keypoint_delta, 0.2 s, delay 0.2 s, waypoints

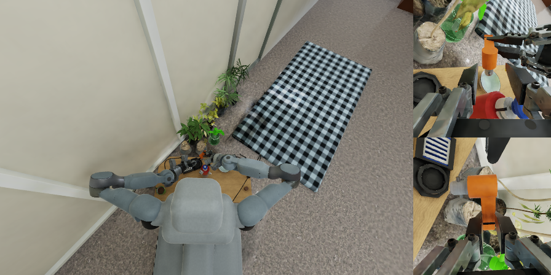R 4 1249 447, -54 69 48, -39 -71 58, 16. L -46 1224 394, 65 49 58, 72 -63 -28, 35. Camera 1557, 2 91 42, 100 -2 0

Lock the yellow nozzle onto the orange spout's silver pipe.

R500500500494488510507511491 L513511514503497499495502502
